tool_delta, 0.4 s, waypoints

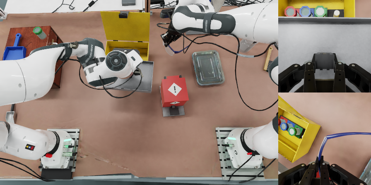R 123 832 575, -25 96 -10, 90 27 35, 8. L -94 817 388, 1 94 33, 100 2 -9, 35. Camera 1038, -4 95 32, 100 5 0

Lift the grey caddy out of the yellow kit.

R500500500500500500493 L437505486498501499465
